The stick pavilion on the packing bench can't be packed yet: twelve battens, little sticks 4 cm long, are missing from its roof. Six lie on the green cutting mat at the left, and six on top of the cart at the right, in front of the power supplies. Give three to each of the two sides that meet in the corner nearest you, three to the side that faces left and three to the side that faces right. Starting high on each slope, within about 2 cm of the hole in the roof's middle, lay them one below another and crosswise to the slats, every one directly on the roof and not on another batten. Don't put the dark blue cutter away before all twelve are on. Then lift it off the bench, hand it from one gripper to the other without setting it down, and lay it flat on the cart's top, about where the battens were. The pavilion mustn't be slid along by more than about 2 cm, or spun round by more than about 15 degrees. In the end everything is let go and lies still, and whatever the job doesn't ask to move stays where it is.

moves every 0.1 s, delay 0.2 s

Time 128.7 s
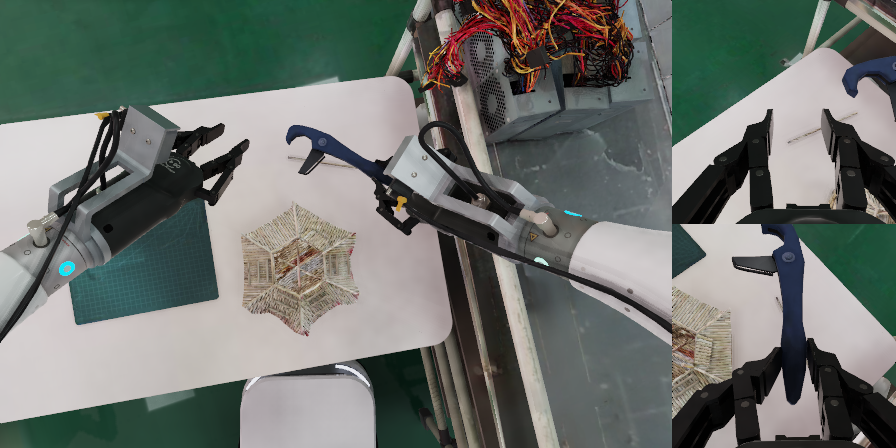C584 R529642276452579538553491584021e607553191 L475644290551560562582486445039e397578179

R533491477497504503490 L497506497
R525495485498503502490 L497506498
R523496485498504502490 L497506498
R525493481498504502490 L497506498
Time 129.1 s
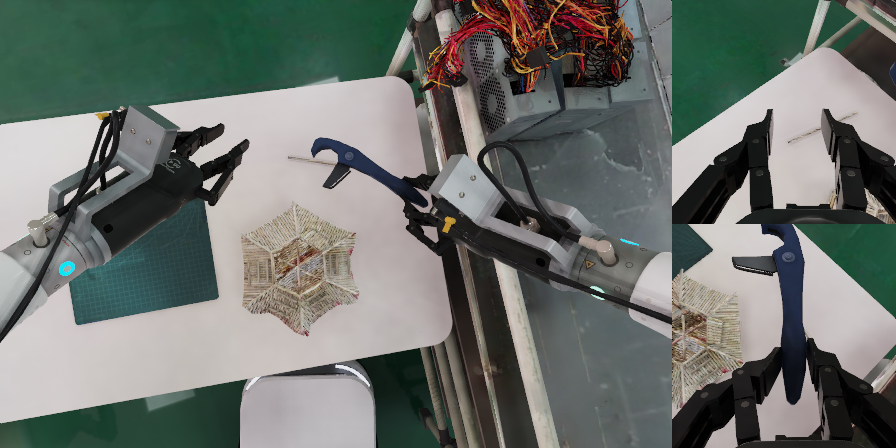C584 R538639269451579538557496582021e615551183 L475644290551560562582486445039e397578179

R534493478497504503490 L497505498
R525496486498503502490 L498505498
R525496487498504502490 L497505498
R528496482498504502490 L497505498
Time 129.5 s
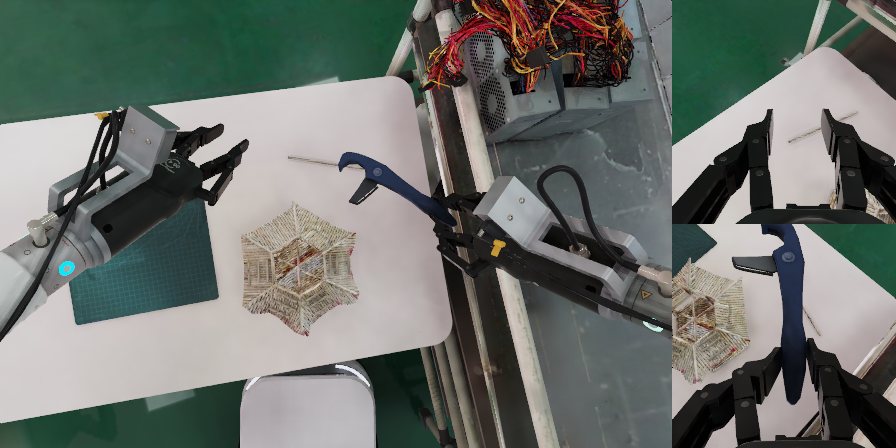C584 R547636263450578538561500580021e621550175 L475645290551560562583486445039e397578179

R535495479498505502490 L497505498
R525498485498504501490 L497505498
R525498486499504501490 L497505498
R529497485500504501490 L498504498
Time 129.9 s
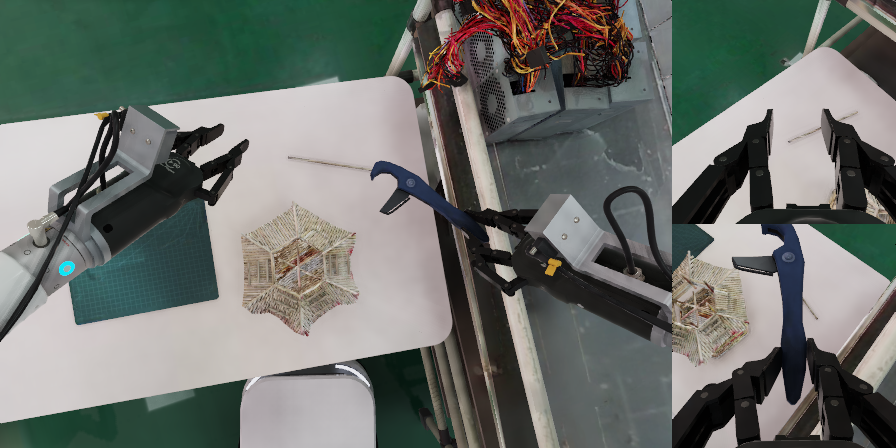C584 R558634257450577539564503576021e626549166 L475645290551560561583486445039e397578179

R537498482499505501490 L498504499
R526500487499504501490 L499503499
R526499489500505501490 L499502499
R531499488501505500490 L500502498
